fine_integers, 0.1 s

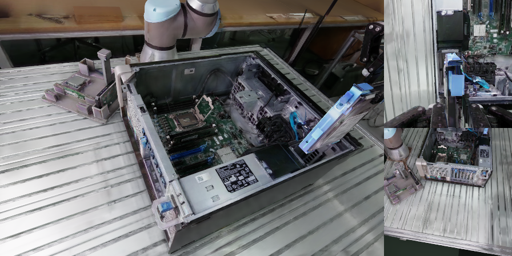R 603 145 322, 0 10 -99, -100 1 0, 24. Camera 717 -271 494, -55 39 -74, 42 90 16
60330,14538,32164,-21562,21798,1109,2448

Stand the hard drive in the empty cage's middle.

60257,14668,31530,-21590,21785,1116,16
